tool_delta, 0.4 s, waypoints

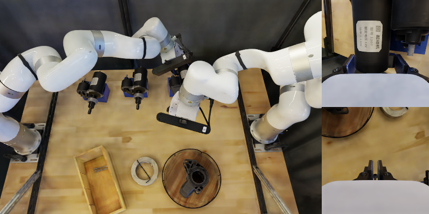R 55 810 329, -17 98 -10, -96 -14 24, 8. L 94 903 636, 48 87 -10, -87 46 -15, 77. Camera 998, -1 90 43, 100 1 0

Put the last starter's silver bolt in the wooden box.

R631611492499509541492 L500500500500500500459
